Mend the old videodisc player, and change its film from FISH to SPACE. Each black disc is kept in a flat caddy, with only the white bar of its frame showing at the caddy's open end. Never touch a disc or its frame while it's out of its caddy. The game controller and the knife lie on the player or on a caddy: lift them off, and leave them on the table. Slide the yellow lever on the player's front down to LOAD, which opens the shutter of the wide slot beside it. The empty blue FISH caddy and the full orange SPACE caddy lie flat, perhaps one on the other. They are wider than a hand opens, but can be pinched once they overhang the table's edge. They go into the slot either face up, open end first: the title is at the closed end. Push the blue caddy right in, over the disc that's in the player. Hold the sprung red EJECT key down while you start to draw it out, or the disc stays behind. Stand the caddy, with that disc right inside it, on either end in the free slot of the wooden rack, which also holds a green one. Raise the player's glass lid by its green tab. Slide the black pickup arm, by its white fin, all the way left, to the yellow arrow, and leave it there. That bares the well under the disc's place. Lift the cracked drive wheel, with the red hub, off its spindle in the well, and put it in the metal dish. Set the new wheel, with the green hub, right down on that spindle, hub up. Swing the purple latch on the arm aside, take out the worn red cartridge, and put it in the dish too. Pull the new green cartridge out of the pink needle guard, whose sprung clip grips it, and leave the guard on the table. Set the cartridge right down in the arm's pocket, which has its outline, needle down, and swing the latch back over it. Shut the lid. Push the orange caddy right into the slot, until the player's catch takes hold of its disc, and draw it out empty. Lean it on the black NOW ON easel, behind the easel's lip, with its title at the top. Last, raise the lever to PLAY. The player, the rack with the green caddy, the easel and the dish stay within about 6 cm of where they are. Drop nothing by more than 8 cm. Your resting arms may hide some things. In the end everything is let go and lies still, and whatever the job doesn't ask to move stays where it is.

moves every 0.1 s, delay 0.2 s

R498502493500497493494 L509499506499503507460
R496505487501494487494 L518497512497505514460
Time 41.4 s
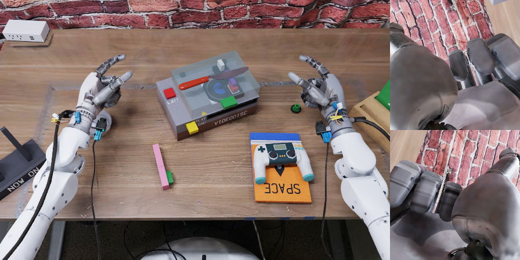C558 R568672405413498549454467418094e597654260 L457670405594490534473540587095e412657267

R494508479501490479500 L529491518496508522478
R490512474501487474500 L537489521496510527500
R491512474501487472500 L540487519497511529500
R490513474500486472500 L541488517497510530500
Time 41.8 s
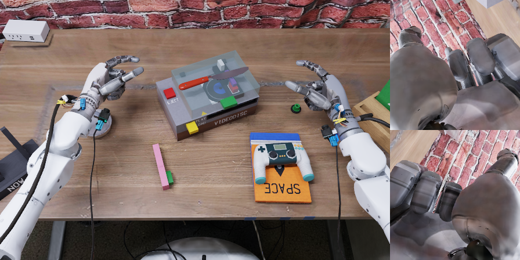C558 R566675398411523539457481412089e604649258 L466670411595520524470538588049e409651274

R490513475500486472500 L541489512497509531500
R490512477500486472500 L541488508497509531500
R490513477499487472500 L540488503498508531500
R490513478499487472500 L540490501499507532500
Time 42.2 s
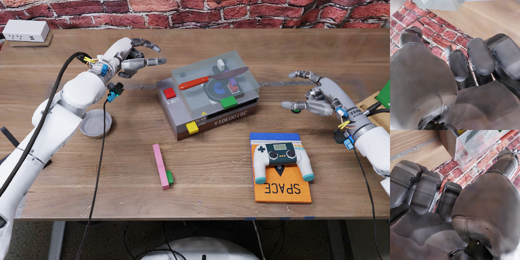C558 R563680388422559522470496405089e615639256 L480668417579560511466528590049e408640289

R490511477499487472500 L542492494499506532500
R491511476499488471500 L542493490499506532500
R492509475499489471500 L540500484500505532500
R491509472498489471500 L538506481501503532500
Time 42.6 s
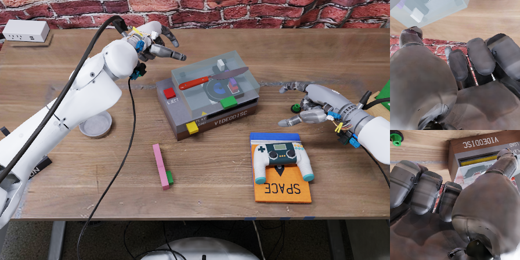C558 R561686379451586509486503401089e622627256 L493665416545589506463512592049e415628304

R494509467498490471500 L532517479501502527500
R495509462498491471500e505489496 L524522482501502522500
R497510464498494476500e502498493 L508518490500500512500
R497509468498496483500 L502508496500500504500
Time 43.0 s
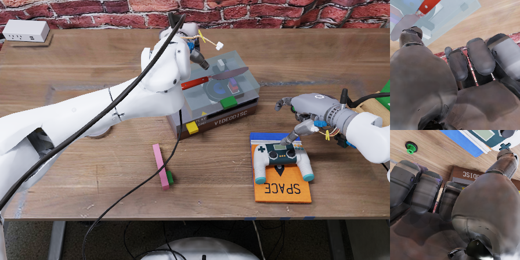C558 R562691368492600502501502400089e625619255 L506669409510599508463496593049e428619315

R499505482499498491500 L497501501
R497503491
R499502498
hold
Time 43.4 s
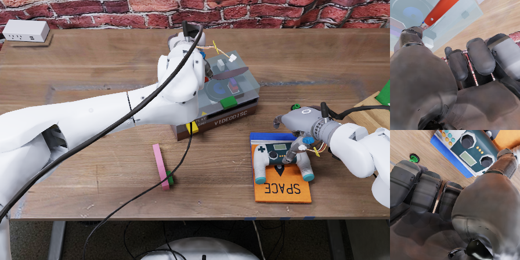C558 R561693360507600501504500400089e626618254 L506670408506599508463495593049e431617317

hold
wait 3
R503513500500499500500 L501512501
R506525500500498500500 L501523502
R507535498 L503531501
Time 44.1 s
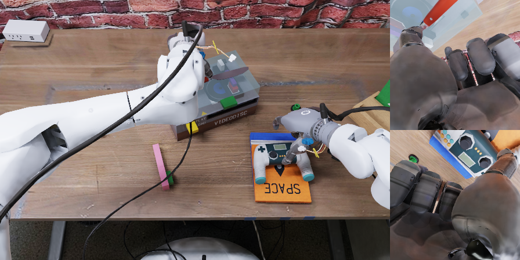C558 R561694360507600501505501400089e625620254 L506671409506599509463494593049e432619316

R505537498e491525494 L503529502
R503529497e491523494 L503522501
R503521497 L502517500
R503508501 L502507500
